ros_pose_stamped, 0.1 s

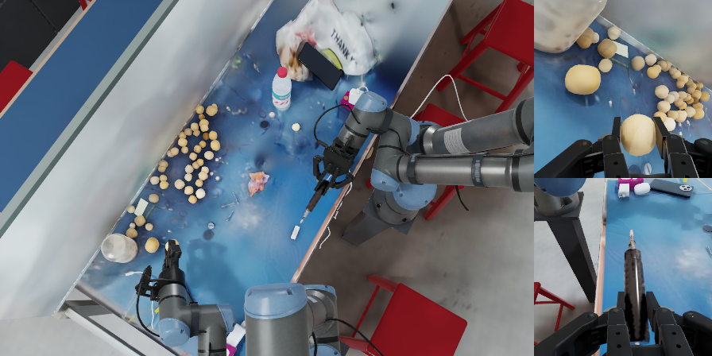R 231 -156 152, 2 76 -65, 100 -3 0, 24. L 543 228 101, 59 -54 -60, 1 -74 67, 34. Camera 199 181 1413, 15 -22 -96, -86 -51 -2
right_pose: {position: {x: 0.2311, y: -0.1563, z: 0.1518}, orientation: {x: -0.652, y: -0.633, z: -0.299, w: 0.291}}
right_gripper: {position: 0.0237}
left_pose: {position: {x: 0.5431, y: 0.2275, z: 0.1013}, orientation: {x: 0.887, y: 0.114, z: 0.287, w: 0.342}}
left_gripper: {position: 0.0344}

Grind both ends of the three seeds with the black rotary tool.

right_pose: {position: {x: 0.2312, y: -0.1562, z: 0.1519}, orientation: {x: -0.652, y: -0.633, z: -0.299, w: 0.291}}
right_gripper: {position: 0.0002}
left_pose: {position: {x: 0.5598, y: 0.2565, z: 0.0851}, orientation: {x: 0.892, y: -0.003, z: 0.351, w: 0.284}}
left_gripper: {position: 0.0000}
